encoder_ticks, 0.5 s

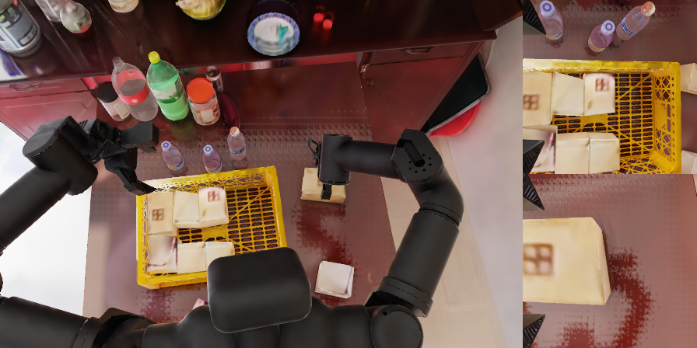R joints 83 -145 -52 -91 127 -47 -29, 457 -244 69, 0 0 -100, -98 18 0, 102. L joints 60 113 67 -114 39 39 -67, 433 238 332, 0 -34 -94, -100 0 0, 103. Camera 17 -20 1313, 37 -2 -93, -9 -100 -2
2989,399,1451,1014,3499,1511,1717,102,2727,3329,2807,751,2488,2495,1289,103

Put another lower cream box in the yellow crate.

3018,385,1449,1047,3501,1527,1725,103,2727,3329,2807,751,2488,2495,1289,103
